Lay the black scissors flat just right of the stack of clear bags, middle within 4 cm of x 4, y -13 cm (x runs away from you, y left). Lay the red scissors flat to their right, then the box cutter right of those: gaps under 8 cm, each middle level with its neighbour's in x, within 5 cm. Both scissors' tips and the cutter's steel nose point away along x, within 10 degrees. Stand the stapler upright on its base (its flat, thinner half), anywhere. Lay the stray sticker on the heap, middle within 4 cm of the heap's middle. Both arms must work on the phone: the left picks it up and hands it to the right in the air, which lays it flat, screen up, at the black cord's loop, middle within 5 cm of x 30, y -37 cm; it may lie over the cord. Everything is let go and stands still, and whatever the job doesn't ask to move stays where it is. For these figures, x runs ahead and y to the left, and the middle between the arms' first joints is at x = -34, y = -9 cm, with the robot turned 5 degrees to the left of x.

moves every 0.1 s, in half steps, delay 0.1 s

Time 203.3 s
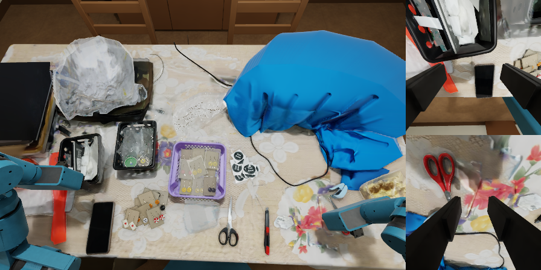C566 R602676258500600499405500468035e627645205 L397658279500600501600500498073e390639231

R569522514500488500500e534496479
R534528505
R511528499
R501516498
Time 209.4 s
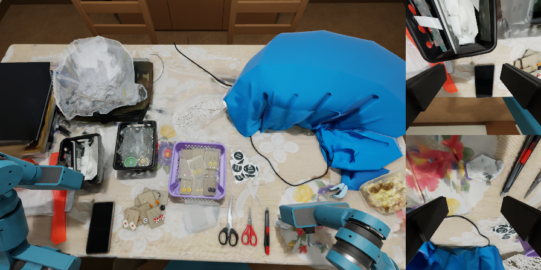C566 R573675264496598518401498489071e610649206 L397658279500600501600500498073e390639231

R626490534515486500500e584502462
R622490533515486500500
R624490533516486501500
R622492533516488501500
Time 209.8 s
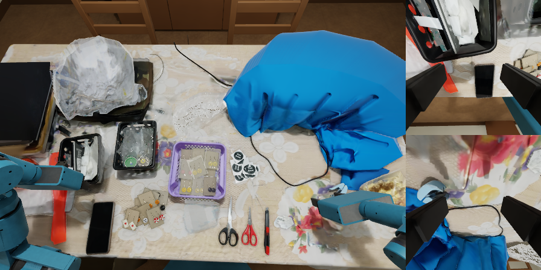C566 R598672272492595529403499476071e628648199 L397658279500600501600500498073e390639231

R601504526512492502500e553498458
R580518519508492501500e532504460
R539528508
R513530500
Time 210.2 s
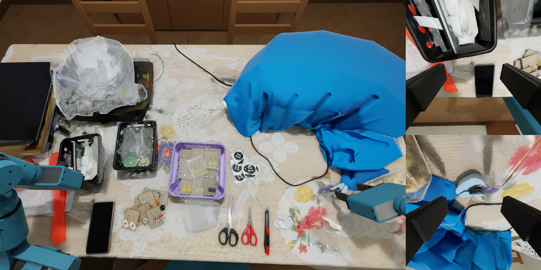C566 R614675276490593535404501470071e638648191 L397658279500600501600500498073e390639231

R501518498
R501506498
hold
hold
